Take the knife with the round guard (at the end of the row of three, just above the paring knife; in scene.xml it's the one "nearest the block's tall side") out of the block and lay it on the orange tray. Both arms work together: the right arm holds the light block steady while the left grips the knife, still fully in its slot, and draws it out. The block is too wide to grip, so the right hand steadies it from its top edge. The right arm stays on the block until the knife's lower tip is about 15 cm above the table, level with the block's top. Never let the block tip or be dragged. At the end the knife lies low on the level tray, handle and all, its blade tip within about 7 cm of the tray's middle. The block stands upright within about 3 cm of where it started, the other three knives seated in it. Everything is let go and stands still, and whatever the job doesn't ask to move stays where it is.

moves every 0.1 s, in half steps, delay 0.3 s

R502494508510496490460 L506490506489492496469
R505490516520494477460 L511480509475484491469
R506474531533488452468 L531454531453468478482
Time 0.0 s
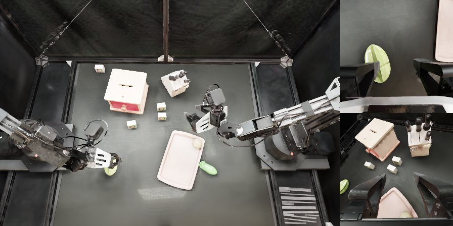C567 R521696338438553557577529557053 L452716293545588517412542522053

R505460544541486434487 L545436546438456468500
R505456553537482422500 L560428561436450458500
R504456555528482417500 L565430564443448455500
R500460557514476416500 L568436567455452454500
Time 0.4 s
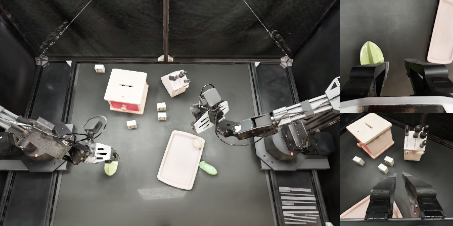C567 R523694341446557562575499566007 L454712295550587506413550504023

R499464555504474415500 L570440571463454455500
R496466557489466421500 L570444576471454457500
R492468555479460422500 L573448579478454458500
R489470558470450431500 L572454581486456463500
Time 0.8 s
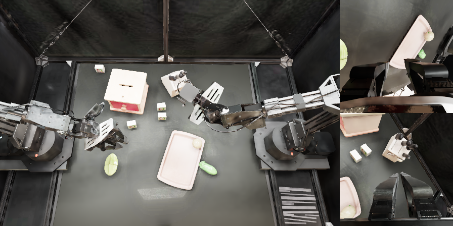C567 R525688353475571566541446574003 L467700307572569497436565458023

R485472556462444437500 L574452580490458465500
R487478536473466467500 L554460560495468476500
R482482536468458475500 L555462562498464478500
R477484537459434470500 L562462573497456477500
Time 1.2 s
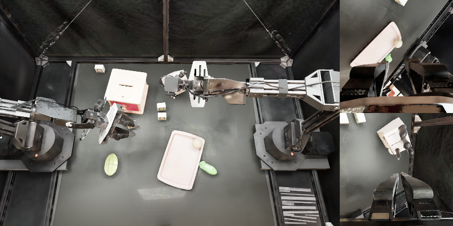C567 R525685362495585552491448585003 L477695318583555507460569440023

R473486553448414474500 L572458584500448479500
R473490561446408482500 L574458585503448483500
R466498552445400497500 L574462585502444488500
R462502543444394506500 L572464584501442489500
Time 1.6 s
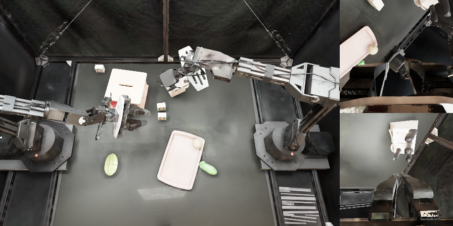C567 R523684370502595531447475581003 L487691329585546526482572433023

R457510531448390519500 L571468583499438493500
R458514522450390527500 L569470582497438496500
R457518511454390538500 L568474584489436499500
R459520500457392545500 L566476583484434500500
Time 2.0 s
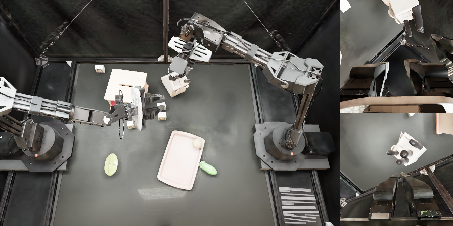C567 R519687380500600498406501533003 L500687343574541553508573433023

R464514494463406546500 L563480585473436499500
R469508490469420544500 L559484588467436498500
R476498489478446536500 L546488583457442499500
R483490490485466526500 L532492570451450498500
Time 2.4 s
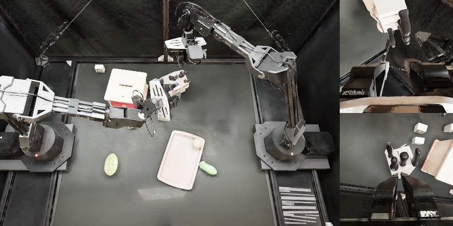C567 R513695383493594466408481465003 L513686356549546574531570436023

R488480493493484517500 L517492548458466497500
R491480495499494511500 L508488532468478496500
R493476496501500507500 L502480517484488496500
R495476497501500507500 L500474509493494496500
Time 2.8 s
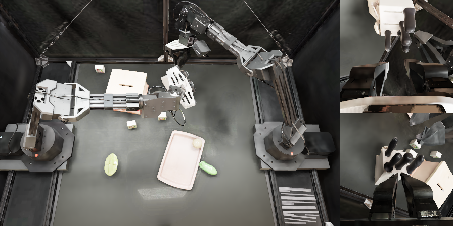C567 R510699382491587451430459441003 L521690370521567571552554434023

R493474496502500505500 L498468508498498495500
R493476496 L499466506499500493500
R495478497 L498468508501500494500
R497482498 L498468508
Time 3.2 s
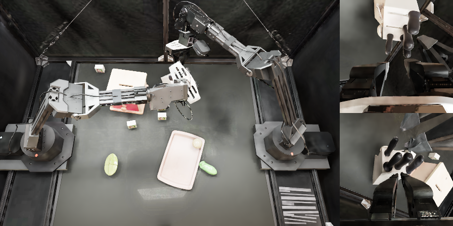C567 R510698382491586450431459441003 L522691371517573567554549432023

R498484499 L497470510
R498484499 L498468508501498494500
R497488498 L498476503
R498494499 L499484502
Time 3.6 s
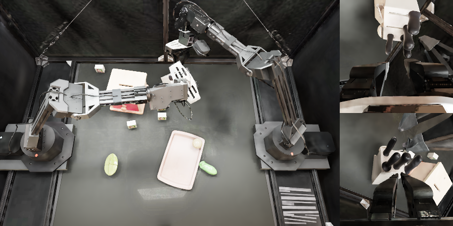C567 R510697381490586450431458441003 L522691371517573566554549432023

L501494498
hold
hold
hold
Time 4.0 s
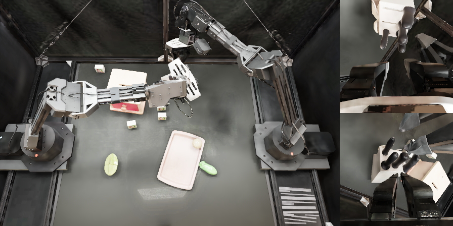C567 R509696382489587451432458441003 L522688372518572567556548433023

R494502494497500501500 L499500502
R491502491496502500500 L498500508
R487508486490502497500 L494506515
R484516480489502496500 L492510523
R485528478485502494500 L489520524
R489540478484504491500 L488528521
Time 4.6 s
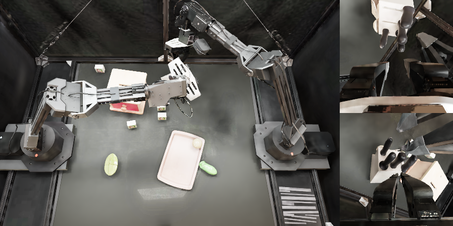C567 R509695381488586450431457442003 L522687373518572567556548433023

R494538485486504492500 L490528513
R499534490490502494500 L492522510
R500536496491500495500 L493524508
R502540497494500494500 L491526511
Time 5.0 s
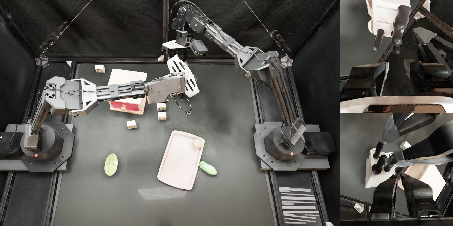C567 R506695378488583445430454446003 L521689376519572567557548433023

R504542497494500494500 L489528512
R503540499496500495500 L489526512
R503538499496500495500 L491524511
R504538500496500495500 L491524511
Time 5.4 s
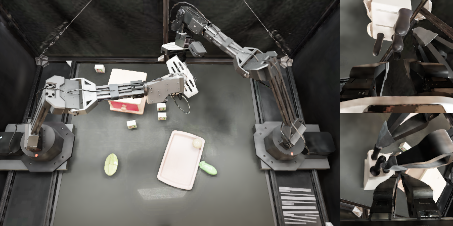C567 R506697377488582443429453447003 L520692378519572567556548432023

R507538499496500495500 L492522510
R506536501496500495500 L492522507
R506530501 L493518505
R506526501 L494514503
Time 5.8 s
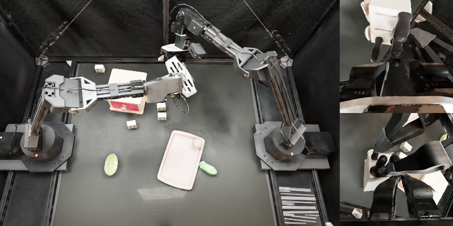C567 R506700377488581443429453447003 L519695379519572567556548432023

R508524502 L494512503
R505524503 L495510502
R506522501 L496508503
R506520501 L496506503
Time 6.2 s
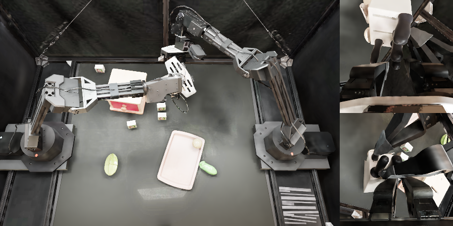C567 R506701377488581443429453448003 L519696379519572567556548432023

R505516503 L498504503
R503510502 L498502503
R502506501 L499502502
L499504502
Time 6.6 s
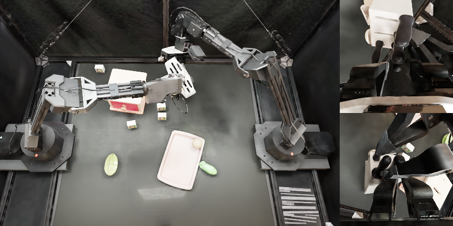C567 R506703377489581442429453448003 L519696379519572567556548432023

R502504501
R502504501 L497504501
R502504501
R502504501
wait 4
L499500502500500500478
L498500503500500500478
L504494497500502500488
L506488494500502500488
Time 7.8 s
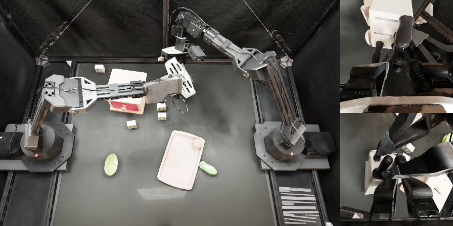C567 R506703377489581442429453448002 L518697380518572567556548433013

L508480490500502500488
L509472484
L514464483
R502502501501500498505 L516460479
R502502501501500498505 L518456476
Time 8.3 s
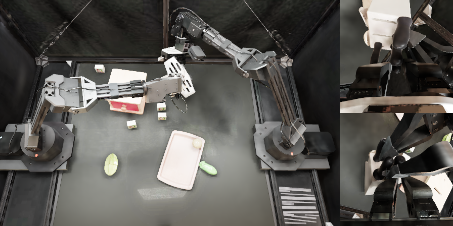C567 R506703377489580442429453448002 L518696380517573567556548433013

R502500501501500498505 L519454474
R502500501501500498505 L521454475
L521456475
L521458475
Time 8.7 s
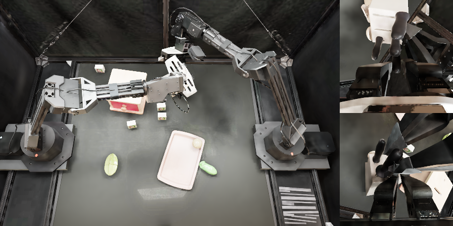C567 R506703377489580442429453448002 L519691377517573566556548433013

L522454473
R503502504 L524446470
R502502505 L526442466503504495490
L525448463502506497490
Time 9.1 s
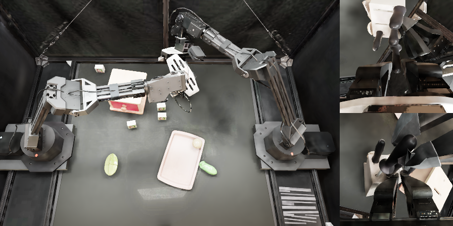C567 R506703376489580441429452448002 L520686376516573566557548433013

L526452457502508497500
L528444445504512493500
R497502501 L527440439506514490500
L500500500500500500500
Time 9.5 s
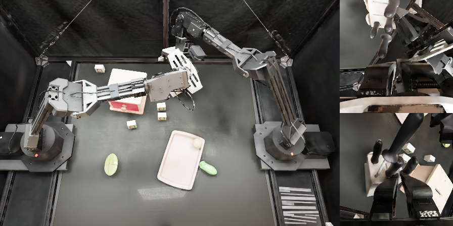C567 R507703377490580441428453448002 L521676374517572568558548435000

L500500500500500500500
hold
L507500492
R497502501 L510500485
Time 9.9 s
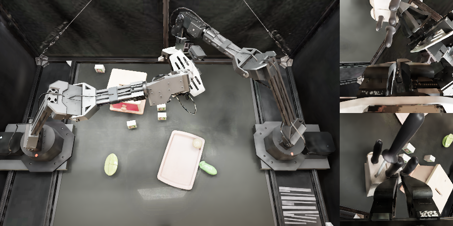C567 R507703377490580441428453448002 L522672371518570569558549435000

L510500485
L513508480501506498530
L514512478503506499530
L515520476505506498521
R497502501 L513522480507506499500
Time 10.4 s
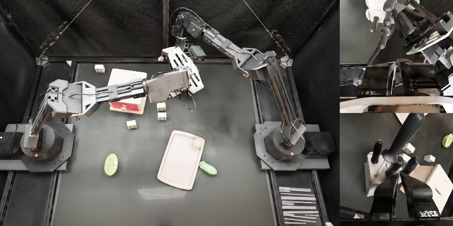C567 R507703377490580441428453448002 L522672372518570569558549435004

L510524485507506499500
L506520490505506498500
L502518497504504497500
L499510502
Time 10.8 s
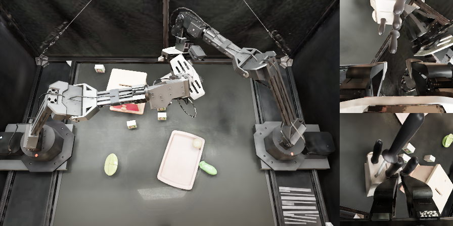C567 R507703377490580441428453448002 L524678369519568570556551435029

L497508505506496494500
L494504510506490490500
R497502501 L495506509506488490500
R497502501 L494506510505486491500
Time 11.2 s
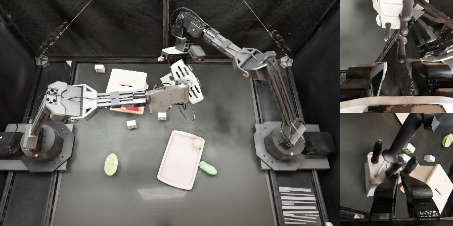C567 R507703377490580441428453448002 L524683369520567571556552435029

L495510509505488491500
L496516507504488493500
L498518508505490496500
L498520508504490497500
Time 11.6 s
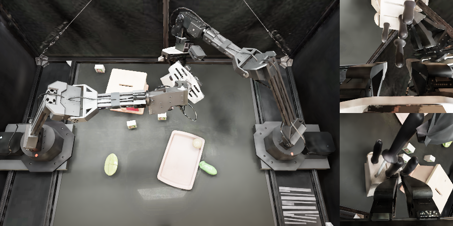C567 R507703377490580441428453448002 L523684371518563575566549442029

L498518503503492499500
L498514503
L501510498
L503508499
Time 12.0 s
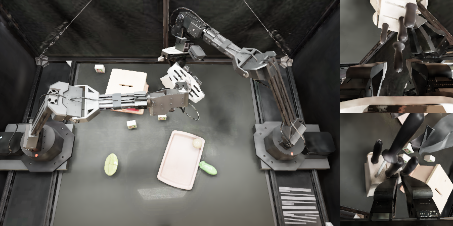C567 R507703377490580441428453448002 L522686372516562577570548447029

L504506497
L504504497
L504502497
hold
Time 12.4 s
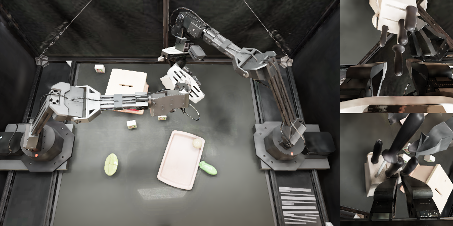C567 R507703377490580441428453448002 L522687372515561578571548448029

hold
hold
hold
hold
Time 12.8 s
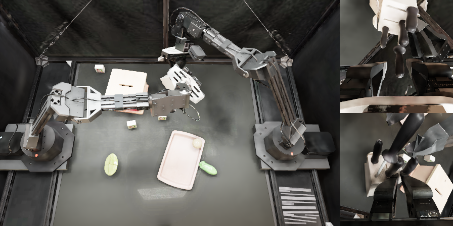C567 R507703377490580441428453448002 L522687372514561578571548449029

R497502501 L499500502501500498493
L497500505501500498493
R497502501 L496502503500500500473
L496502503500500500477
R497502501 L497504498497500501488
R497502501 L497506496497500501488
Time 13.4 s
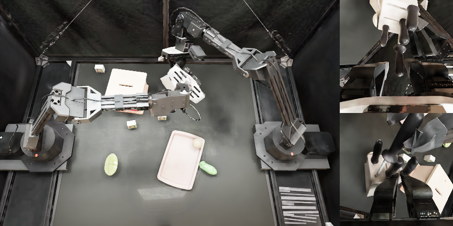C567 R507703377490580441428453448002 L522687373515560578571548449019

L497504496497500501488
L497504498
R496502500 L496504500
R497502501 L497502498
L498504499
R497502501
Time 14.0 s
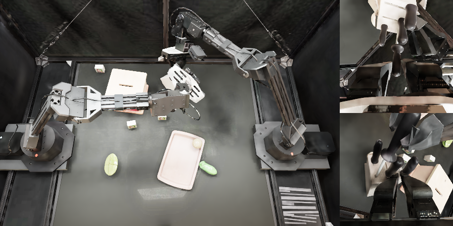C567 R507703377490580441428453448002 L522687373515560579571549449013

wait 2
R497502501
R497502501 L498498499
L498496499
L500492496
L501490494
R497502501 L504486493
L505482491
